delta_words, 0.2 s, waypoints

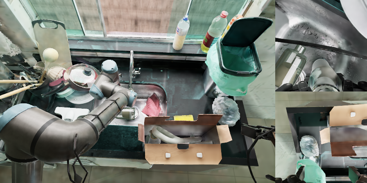R 383 552 161, 4 88 47, -100 1 8, 87. L -137 1004 506, 0 100 0, -45 0 89, 55. Camera 1135, 0 88 47, 100 0 0

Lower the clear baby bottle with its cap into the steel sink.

R right 0 L right 1 down 3 tipaway 0 close 40
